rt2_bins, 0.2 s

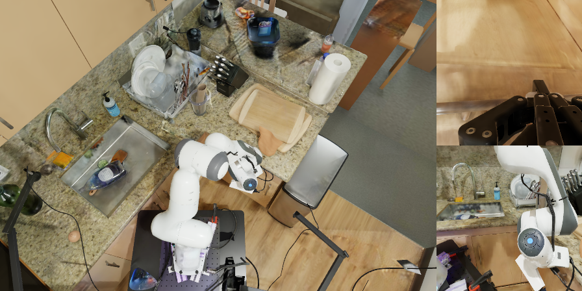R 445 -290 68, 63 4 -78, 25 94 24, 0. Camera -203 -154 1617, 45 0 -89, 0 -100 0

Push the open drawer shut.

0 130 126 128 127 128 128 254
